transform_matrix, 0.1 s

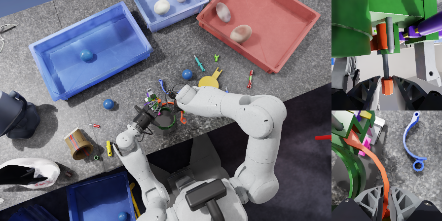R 434 -108 166, 20 7 -98, 45 -89 3, 7. L 479 -16 220, 47 -87 -16, 88 46 10, 16. Camera 191 77 1257, 22 -10 -97, -41 -91 0
right matrix: 0.872 0.446 0.204 0.434 0.441 -0.895 0.072 -0.108 0.214 0.027 -0.976 0.166; gripper: 0.007
left matrix: 0.012 0.884 0.467 0.479 0.192 0.456 -0.869 -0.016 -0.981 0.100 -0.164 0.220; gripper: 0.016

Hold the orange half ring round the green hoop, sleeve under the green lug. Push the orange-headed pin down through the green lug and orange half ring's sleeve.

right matrix: 0.872 0.446 0.203 0.434 0.441 -0.895 0.071 -0.108 0.213 0.027 -0.977 0.166; gripper: 0.000
left matrix: -0.035 0.885 0.465 0.480 0.213 0.461 -0.861 -0.013 -0.977 0.069 -0.204 0.190; gripper: 0.000
